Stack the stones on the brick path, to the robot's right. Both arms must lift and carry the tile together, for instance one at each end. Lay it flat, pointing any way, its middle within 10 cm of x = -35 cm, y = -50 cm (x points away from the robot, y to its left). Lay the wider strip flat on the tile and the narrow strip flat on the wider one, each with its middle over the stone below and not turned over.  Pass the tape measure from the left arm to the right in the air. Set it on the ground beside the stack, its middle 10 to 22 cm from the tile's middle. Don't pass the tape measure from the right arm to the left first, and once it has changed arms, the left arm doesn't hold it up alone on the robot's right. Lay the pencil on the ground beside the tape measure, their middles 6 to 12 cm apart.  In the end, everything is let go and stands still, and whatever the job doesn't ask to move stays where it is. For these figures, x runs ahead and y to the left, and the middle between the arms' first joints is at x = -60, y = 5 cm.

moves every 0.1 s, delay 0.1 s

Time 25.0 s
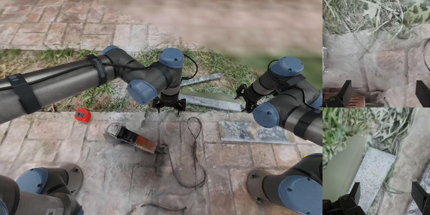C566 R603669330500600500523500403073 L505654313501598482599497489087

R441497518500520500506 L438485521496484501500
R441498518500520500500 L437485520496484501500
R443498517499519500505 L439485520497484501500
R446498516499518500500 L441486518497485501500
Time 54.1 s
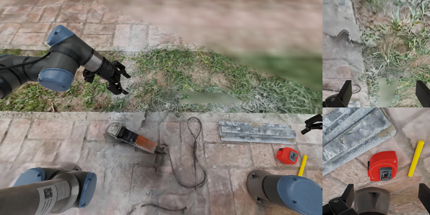C566 R668655279470586460580500440088 L461640342550587499502500600087

done
